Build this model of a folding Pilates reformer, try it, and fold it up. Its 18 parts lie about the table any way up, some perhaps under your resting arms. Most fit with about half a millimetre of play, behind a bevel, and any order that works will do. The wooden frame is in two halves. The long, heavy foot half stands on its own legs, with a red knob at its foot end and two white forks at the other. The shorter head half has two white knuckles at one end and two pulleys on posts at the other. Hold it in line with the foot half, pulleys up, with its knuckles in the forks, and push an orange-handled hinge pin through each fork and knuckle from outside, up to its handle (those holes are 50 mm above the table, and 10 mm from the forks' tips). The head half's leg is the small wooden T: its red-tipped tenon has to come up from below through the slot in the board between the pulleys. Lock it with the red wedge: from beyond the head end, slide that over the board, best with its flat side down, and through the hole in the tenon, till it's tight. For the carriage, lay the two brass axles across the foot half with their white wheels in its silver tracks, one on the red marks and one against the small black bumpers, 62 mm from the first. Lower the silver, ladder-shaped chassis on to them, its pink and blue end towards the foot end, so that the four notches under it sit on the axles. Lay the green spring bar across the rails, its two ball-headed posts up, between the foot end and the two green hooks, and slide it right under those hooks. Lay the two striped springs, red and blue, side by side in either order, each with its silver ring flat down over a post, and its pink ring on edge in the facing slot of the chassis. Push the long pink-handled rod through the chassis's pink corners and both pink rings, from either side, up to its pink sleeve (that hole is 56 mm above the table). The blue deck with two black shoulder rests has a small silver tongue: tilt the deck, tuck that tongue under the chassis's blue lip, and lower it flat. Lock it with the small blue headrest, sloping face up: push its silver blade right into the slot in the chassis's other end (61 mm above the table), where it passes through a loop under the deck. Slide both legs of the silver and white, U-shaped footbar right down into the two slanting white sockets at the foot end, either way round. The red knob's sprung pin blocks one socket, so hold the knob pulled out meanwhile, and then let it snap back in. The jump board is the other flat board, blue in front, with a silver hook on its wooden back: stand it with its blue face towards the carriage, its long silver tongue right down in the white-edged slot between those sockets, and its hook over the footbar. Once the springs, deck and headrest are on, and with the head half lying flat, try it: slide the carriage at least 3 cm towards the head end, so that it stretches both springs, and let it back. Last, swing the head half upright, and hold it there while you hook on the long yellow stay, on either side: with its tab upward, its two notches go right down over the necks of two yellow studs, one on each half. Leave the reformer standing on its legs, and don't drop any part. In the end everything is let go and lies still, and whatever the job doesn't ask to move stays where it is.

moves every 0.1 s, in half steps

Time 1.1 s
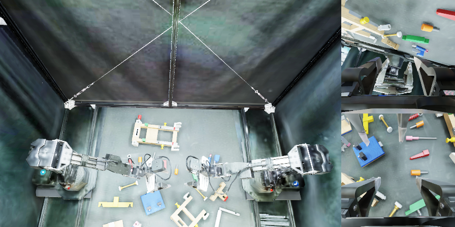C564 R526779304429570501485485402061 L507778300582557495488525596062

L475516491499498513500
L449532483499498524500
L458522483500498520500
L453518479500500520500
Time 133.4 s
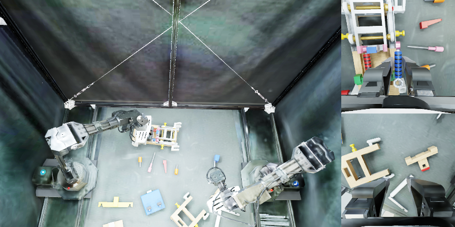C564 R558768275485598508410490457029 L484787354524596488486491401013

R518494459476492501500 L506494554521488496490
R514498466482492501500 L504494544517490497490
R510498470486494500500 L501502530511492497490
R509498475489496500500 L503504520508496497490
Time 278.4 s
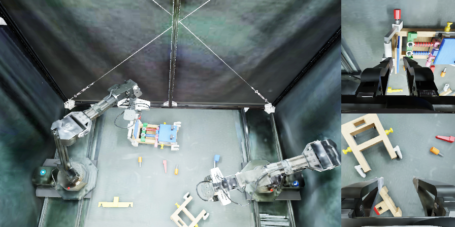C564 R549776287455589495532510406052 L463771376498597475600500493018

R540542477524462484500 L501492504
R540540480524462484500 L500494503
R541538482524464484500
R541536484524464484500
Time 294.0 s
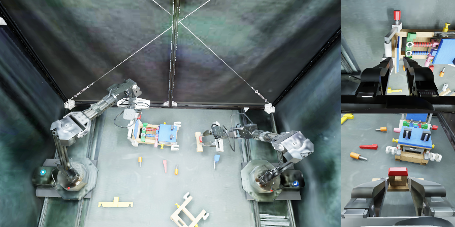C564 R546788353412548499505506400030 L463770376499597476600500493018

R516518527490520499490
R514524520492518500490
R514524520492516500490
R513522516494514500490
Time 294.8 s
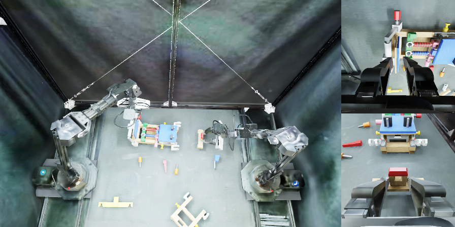C564 R549794359413549508491500400030 L463770376499597476600500493018

R501516496
R501516496
R501514496
R501508493
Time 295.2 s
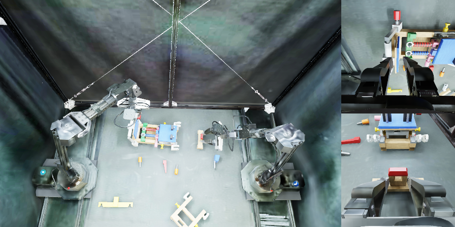C564 R549797359413549508491500400030 L463770376499597476600500493018

R501502496
R501498493
R501500493
R501500493
R501498493
R500498494
R499498496
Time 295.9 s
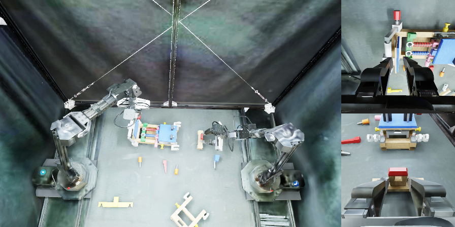C564 R549797359413549508491500400030 L463770376499597476600500493018

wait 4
R501498499
R503498500501500496490
hold
hold
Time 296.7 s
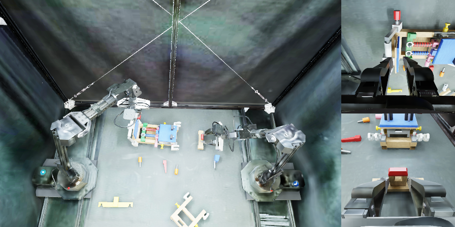C564 R549797358414550508492501400030 L463770377499597476600500493018

R499504499
R499508499
R500512500
R500514497
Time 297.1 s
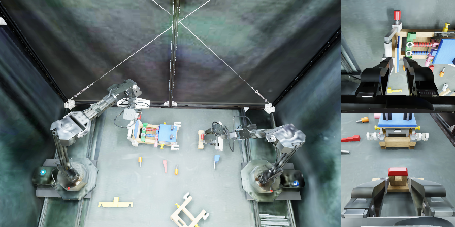C564 R549797359414550508491501400030 L463770377499597476600500493018

R500514497
R499512496
R499512496
R499510496
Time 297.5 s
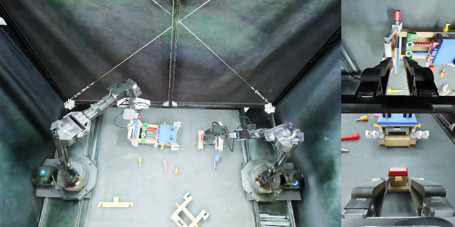C564 R549798359414550509490501400030 L463770377499597476600500493018

R499510496
R499510496
R499512496
R499510496
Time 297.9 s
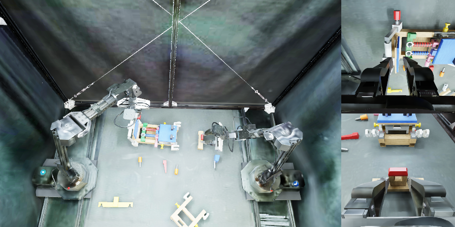C564 R549799359414550509491501400030 L463770377499597476600500493018

R499510496
R500510494
R500512494
R499510496
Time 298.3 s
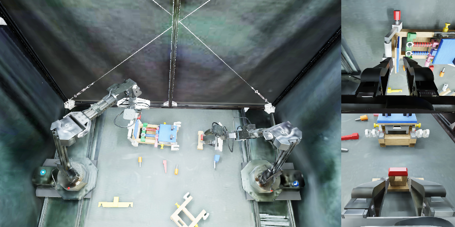C564 R549799359414550509490500400030 L463770377499597476600500493018

R500500500500500500490
hold
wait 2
R500502497500500500516
R499500499500500500516
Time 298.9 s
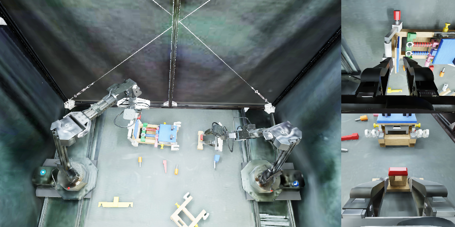C564 R549799359414549509490500400038 L463770377499597476600500493018

R500500500500500500511
hold
hold
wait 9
R508496500 L528504489501494501500
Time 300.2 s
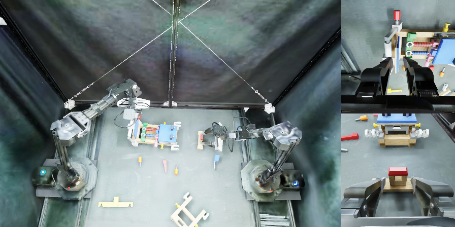C564 R549799359414550508490500400044 L463770377499597476600500494018

R517490497 L555508476501488501500
R518488499 L555508476501492501500
R524484504 L564510468500492500500
R530482504 L569510465500488500500
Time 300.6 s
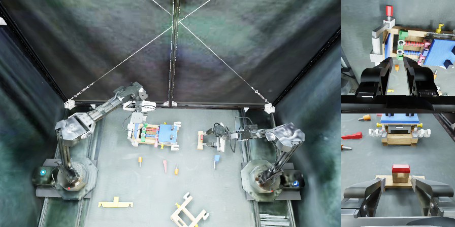C564 R552798358414550507492501400044 L471771373499597476600502502018

R534478503 L576512458501486501500
R533480501 L582510449503486500518
R530482501 L579510446501486499518
R528482500 L576512446500486500510
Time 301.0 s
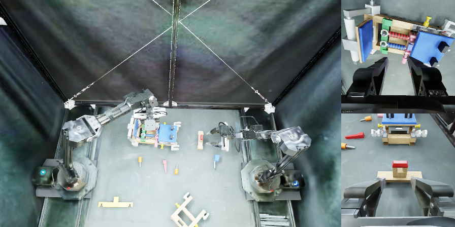C564 R557795357414550508492501400044 L483773365500597478599503513035

R520486503 L575510445500486500500
R513494504 L574510441500486500500
R506498503 L574510438499488499500
R506498506 L568510435499488499500
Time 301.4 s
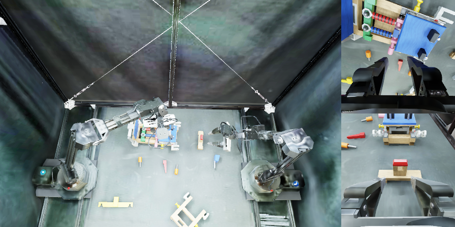C564 R558794357414550508492501400044 L495775356501597478597504522035

R504498504 L567508434499486499500
R506498506 L565510432499486499500
R503498506 L564508428500488497500
L559508427499488499500
